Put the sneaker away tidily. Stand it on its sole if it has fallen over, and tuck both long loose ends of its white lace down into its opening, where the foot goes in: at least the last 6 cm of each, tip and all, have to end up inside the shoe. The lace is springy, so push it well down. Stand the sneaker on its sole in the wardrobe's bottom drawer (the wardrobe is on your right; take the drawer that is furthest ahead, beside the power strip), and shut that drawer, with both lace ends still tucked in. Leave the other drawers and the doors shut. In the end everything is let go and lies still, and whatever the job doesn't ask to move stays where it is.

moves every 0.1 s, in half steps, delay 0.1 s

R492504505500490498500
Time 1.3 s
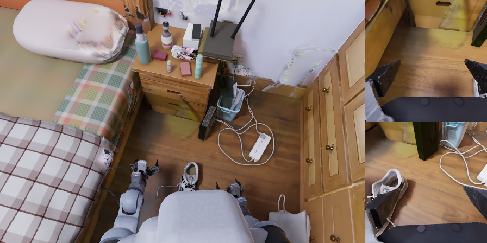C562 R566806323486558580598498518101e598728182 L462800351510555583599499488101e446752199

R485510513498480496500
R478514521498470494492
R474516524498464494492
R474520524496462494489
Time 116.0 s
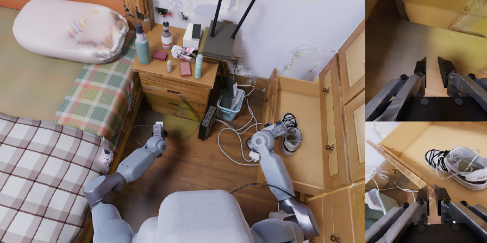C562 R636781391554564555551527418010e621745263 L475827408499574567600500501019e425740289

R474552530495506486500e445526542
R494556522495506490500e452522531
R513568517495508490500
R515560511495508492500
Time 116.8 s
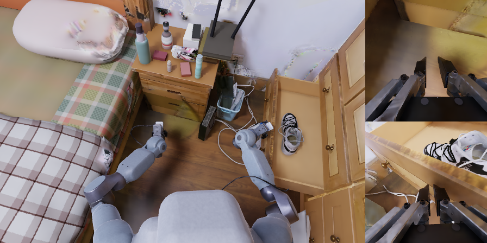C562 R636800399566557549548518414008e608750274 L475827408499574567600500501019e425740289

R588506470496510494500e513498485
R588504470496512494500e509498489
R582506472496512496500
R576504477498510496500
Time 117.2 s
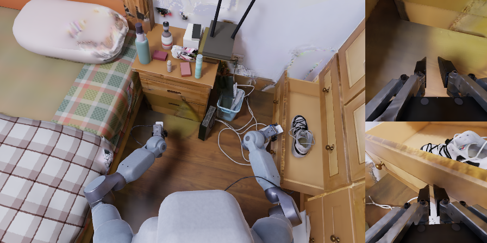C562 R652801394571556544543515411008e611749272 L475827408499574567600500501019e425740289

R580502476498510494500
R584502474496512494500
R586500472496512494500
R588500470496512494500
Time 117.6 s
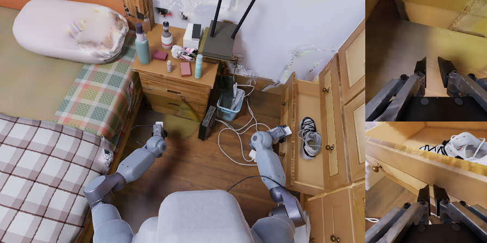C562 R665802391574554540539513409008e614747272 L475827408499574567600500501019e425740289

R586500470498512494500
R584500472498512494500
R582500472496512496500
R576500475496512496500
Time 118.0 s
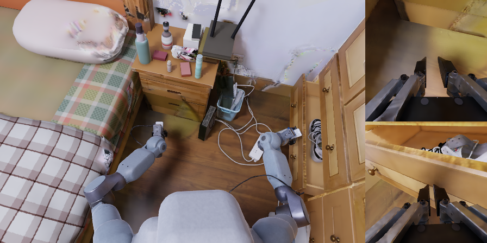C562 R680802387579551535534511407008e617745272 L475827408499574567600500501019e425740289

R566500477498510496500
R556500480498508496500
R535500486
R529498490
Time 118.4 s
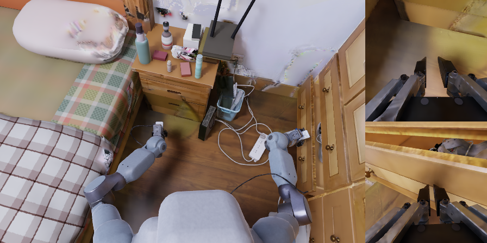C562 R690802384581550530529510405008e618744274 L475827408499574567600500501019e425740289

R527498492500504498500
R529496490
R529496488
R527496490498504498500
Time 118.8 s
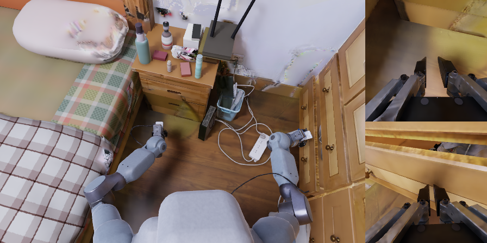C562 R694802383582550529528510404008e619743275 L475827408499574567600500501020e425740289

R527496490e498500506
R525498490
R523498490500504498500
R515500493
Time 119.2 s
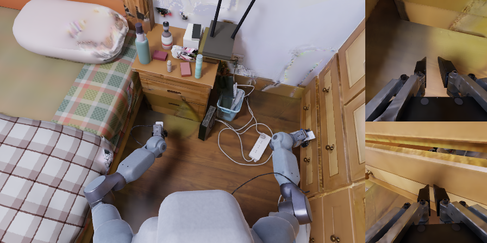C562 R697802383583549528527509404008e619743275 L475827408499574567600500501020e425740289

R511498493
R506498494
R504500496
R504500496
R504498496
R504498496
R504500496
R504500496
R504500496
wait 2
R508500497
R512500495
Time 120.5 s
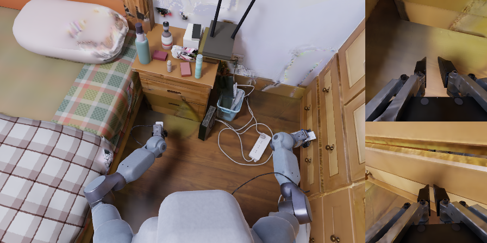C562 R699802382583549527526509404008e619743275 L475827408499574567600500501020e425740289

R516500495
R516500495
R516500495
R521498493
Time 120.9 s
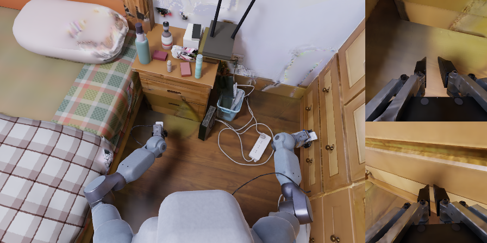C562 R700802382583549527526509404008e619742275 L475827408499574567600500501020e425740289

R500500500
R500500500500500500500
hold
hold
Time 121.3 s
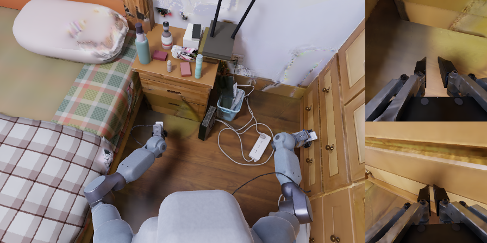C562 R700802382583549527526509404007e619742275 L475827408499574567600500501020e425740289

R472496500
R450494500
R437494512
R439496514
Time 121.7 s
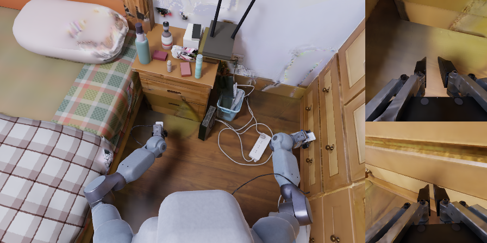C562 R696801380583549526525508404008e619743274 L475827408499574567600500501020e425740289

R451494509
R459494507
R465496508
R469498508
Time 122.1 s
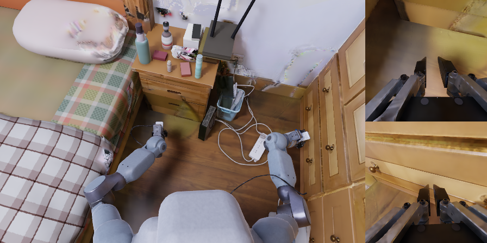C562 R689800380583549526525509404008e617745272 L475827408499574567600500501020e425740289

R471498508
R473498508
R473500508
R474500506
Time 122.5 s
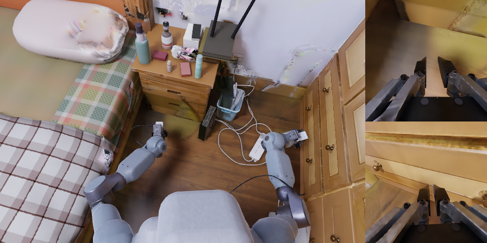C562 R686799380583549526525509404008e617746272 L475827408499574567600500501020e425740289

R477500506
R483502509
R487502507
R487504507
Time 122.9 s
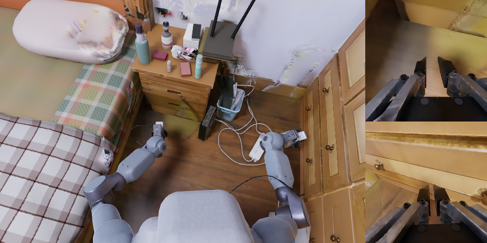C562 R684798380583549526526509404008e616746271 L475827408499574567600500501020e425740289

R487502507
R489502507
R492502505
R496502504
R496502504
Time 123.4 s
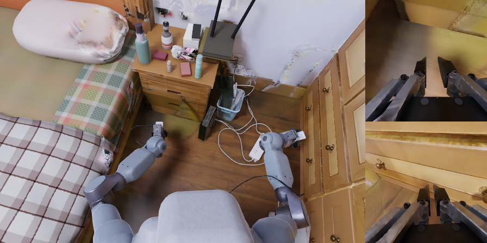C562 R683799381583549527526509404008e616746271 L475827408499574567600500501020e425740289

hold
hold
hold
hold
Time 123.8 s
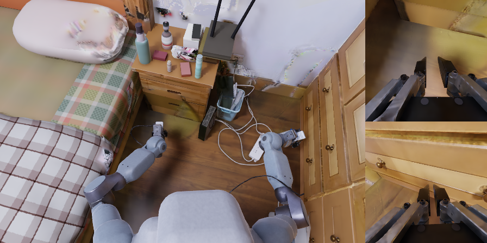C562 R683799381583549527526509404008e616746271 L475827408499574567600500501020e425740289

hold
hold
hold
hold
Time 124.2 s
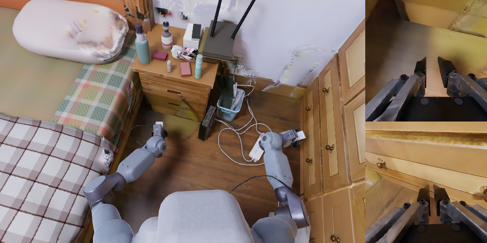C562 R683799381583549527526509404008e616746271 L475827408499574567600500501020e425740289

hold
hold
hold
hold
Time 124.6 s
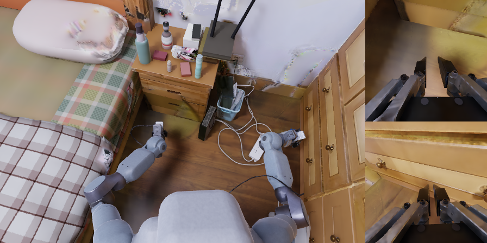C562 R683799381583549527526509404008e616746271 L475827408499574567600500501020e425740289

hold
hold
hold
hold
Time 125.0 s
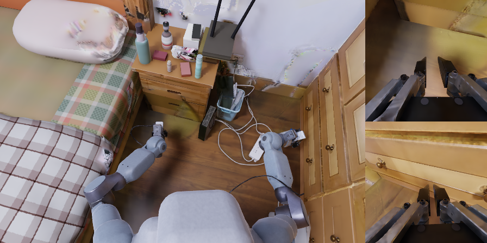C562 R683799381583549527526509404008e616746271 L475827408499574567600500501020e425740289

done
